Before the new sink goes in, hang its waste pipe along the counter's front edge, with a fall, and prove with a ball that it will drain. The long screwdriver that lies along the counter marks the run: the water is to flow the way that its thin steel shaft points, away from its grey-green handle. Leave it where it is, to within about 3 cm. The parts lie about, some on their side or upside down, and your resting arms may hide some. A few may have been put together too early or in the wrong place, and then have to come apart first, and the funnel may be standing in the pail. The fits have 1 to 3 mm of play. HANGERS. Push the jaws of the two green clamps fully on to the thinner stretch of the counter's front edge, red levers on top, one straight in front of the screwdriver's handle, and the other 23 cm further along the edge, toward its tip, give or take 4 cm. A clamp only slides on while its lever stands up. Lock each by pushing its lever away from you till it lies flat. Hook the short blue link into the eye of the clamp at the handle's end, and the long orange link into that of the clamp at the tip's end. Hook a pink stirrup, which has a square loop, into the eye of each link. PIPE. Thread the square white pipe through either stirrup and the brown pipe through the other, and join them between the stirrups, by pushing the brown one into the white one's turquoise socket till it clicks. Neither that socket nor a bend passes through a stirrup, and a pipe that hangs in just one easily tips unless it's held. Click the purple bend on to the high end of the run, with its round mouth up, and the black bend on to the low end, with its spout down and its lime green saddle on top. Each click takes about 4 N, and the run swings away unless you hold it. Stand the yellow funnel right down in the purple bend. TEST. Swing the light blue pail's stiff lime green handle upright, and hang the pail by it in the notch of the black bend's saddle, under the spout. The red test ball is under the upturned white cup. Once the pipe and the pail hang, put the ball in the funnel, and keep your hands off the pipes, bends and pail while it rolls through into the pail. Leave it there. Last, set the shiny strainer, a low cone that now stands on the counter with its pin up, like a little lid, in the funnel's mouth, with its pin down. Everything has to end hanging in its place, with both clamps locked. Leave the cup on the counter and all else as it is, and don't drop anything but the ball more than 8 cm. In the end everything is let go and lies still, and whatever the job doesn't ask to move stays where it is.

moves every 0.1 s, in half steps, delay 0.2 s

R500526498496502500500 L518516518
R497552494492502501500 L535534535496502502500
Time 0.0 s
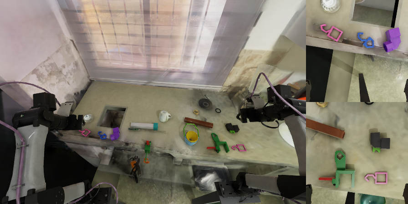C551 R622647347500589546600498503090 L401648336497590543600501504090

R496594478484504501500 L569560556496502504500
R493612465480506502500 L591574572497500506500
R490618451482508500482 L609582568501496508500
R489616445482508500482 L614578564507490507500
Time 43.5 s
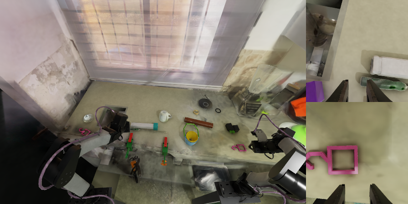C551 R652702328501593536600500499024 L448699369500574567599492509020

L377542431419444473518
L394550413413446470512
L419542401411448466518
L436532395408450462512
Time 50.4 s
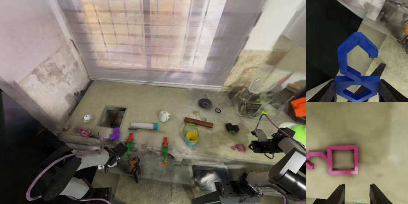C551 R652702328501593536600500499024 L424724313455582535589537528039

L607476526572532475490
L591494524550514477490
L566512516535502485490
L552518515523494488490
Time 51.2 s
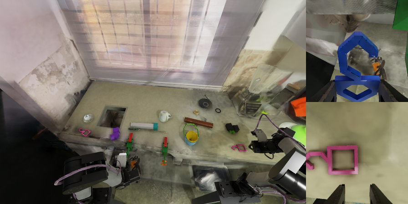C551 R652702328501593536600500499024 L446729315474566571596522515039

L499486510512498497490
L499486508510498499490
L499488508510498499490
L499488506508498499490
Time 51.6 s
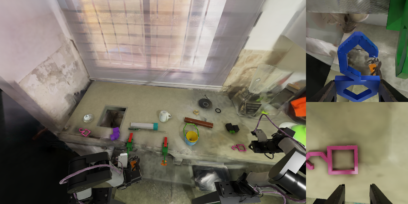C551 R652702328501593536600500499024 L448730315475565572597519516039

L498492504506500499490
L500494502
hold
hold
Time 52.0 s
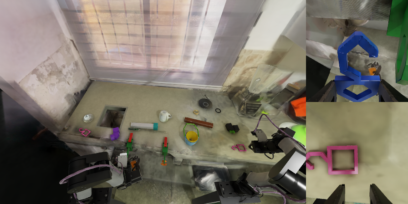C551 R652702328501593536600500499024 L448729316475562574597518518039

hold
hold
hold
hold
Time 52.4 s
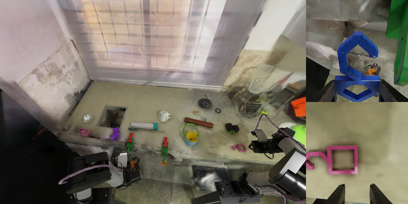C551 R652702328501593536600500499024 L448728316475562574597517518039

hold
L508504499
L514506501
L520508500
L524510502
L522512500
L516514499498496504490
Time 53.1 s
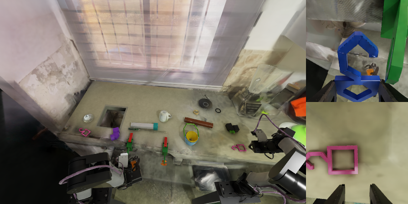C551 R652702328501593536600500499024 L451728317477562575597516517039

L512516497498496504490
L510516497498496504490
L506516497498498504490
L506514497
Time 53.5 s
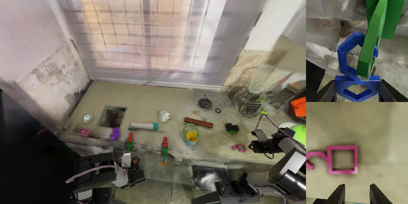C551 R652702328501593536600500499024 L454729317477562575597515518039

L506516495
L506518495
L501520494
L499520492
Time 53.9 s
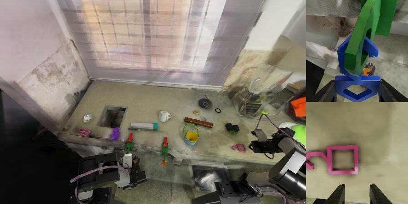C551 R652702328501593536600500499024 L456731316477562575597515518039

L497514494
L500510496
L498508500
L498508500
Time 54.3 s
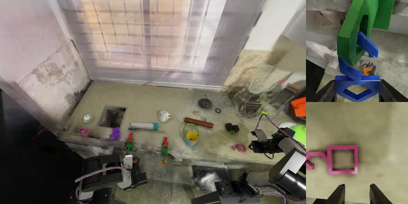C551 R652702328501593536600500499024 L456732315476562575597516517039

L498508500
L498508500
L498508498
L498506498
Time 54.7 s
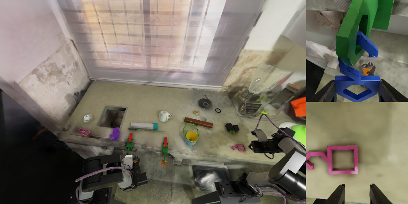C551 R652702328501593536600500499024 L456733315476562575597516518039

L498504498
L498504498
L498504498
L500504496
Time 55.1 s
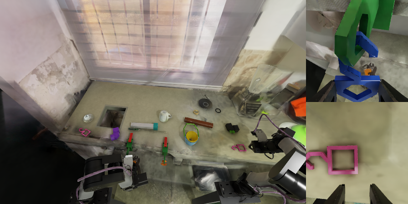C551 R652702328501593536600500499024 L456733316475561575597517518039

L500504496
L500504496
L498504498
L500504498
hold
L500504498
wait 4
L502502498498500500516
L502502498498500500516
L500500500500500500512
L498494504
